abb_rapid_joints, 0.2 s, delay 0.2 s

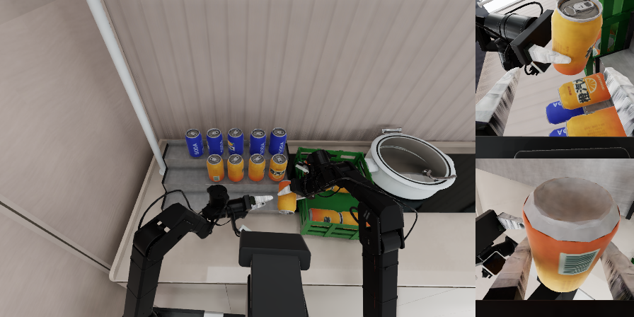R joints 18 120 -113 56 33 18, 391 -107 152, 8 65 -76, 14 -76 -63, 66. L joints -35 114 -49 -63 -38 116, 345 -24 179, 29 -95 -9, 28 17 -94, 90. Camera -46 46 843, 66 4 -75, 6 -100 -1
T_ROB_R: MoveAbsJ [18.5,119.8,-113.2,56.5,33.4,18.2], vmax, fine, tool0;
T_ROB_R: g_MoveTo 65.9;
T_ROB_L: MoveAbsJ [-35.1,114.0,-48.7,-62.7,-37.9,116.2], vmax, fine, tool0;
T_ROB_L: g_MoveTo 89.9;

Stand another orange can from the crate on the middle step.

T_ROB_R: MoveAbsJ [18.8,119.3,-113.7,56.4,33.7,18.2], vmax, fine, tool0;
T_ROB_R: g_MoveTo 25.2;
T_ROB_L: MoveAbsJ [-36.7,117.8,-50.0,-61.9,-38.1,119.0], vmax, fine, tool0;
T_ROB_L: g_MoveTo 90.4;
